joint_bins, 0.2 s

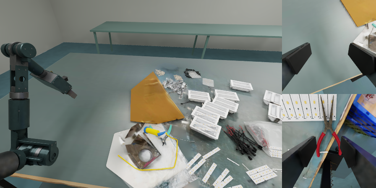R joints 56 31 -126 -86 154 33 33, 213 -804 50, 0 0 -100, -96 -27 0, 45. L joints -136 -94 95 -101 -12 123 14, 640 374 272, 38 -20 -90, -48 -88 0, 72. Torso joints 104. Base. Camera 102 1 682, 79 1 -61, 1 -100 0

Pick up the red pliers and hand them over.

128 128 128 128 128 128 128 140 128 128 128 128 128 128 128 227 128 128 128 128
